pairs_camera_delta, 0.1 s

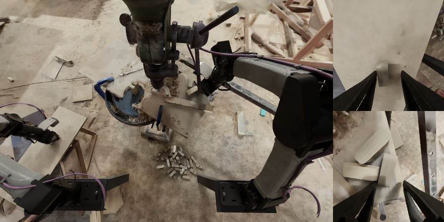R 181 -109 674, -16 16 97, 75 -63 22, 55. L -633 145 805, 11 35 93, 93 29 -21, 49. Camera 612, 1 -35 -94

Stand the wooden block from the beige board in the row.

R: position x=+0 y=+0 z=+0 grip=-1 | L: position x=-12 y=-6 z=-12 rotation rx=-14.1 ry=-10.4 rz=+2.6 grip=+1
